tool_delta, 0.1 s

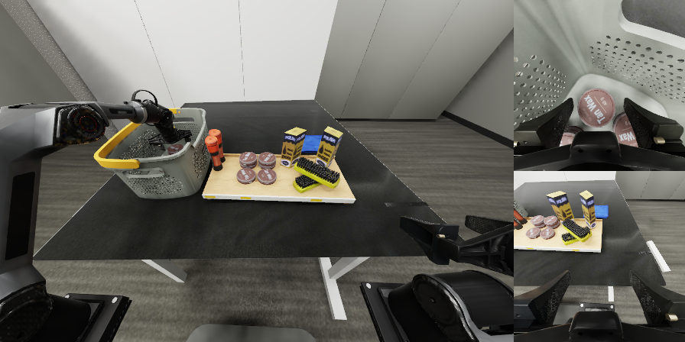R 309 237 124, -1 63 78, 100 -1 2, 106. L -382 382 589, -26 84 47, 88 1 47, 90. Camera 439, -1 68 73, 100 1 0

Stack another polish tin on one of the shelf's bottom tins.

R500500500500500500500 L494496512500500500501
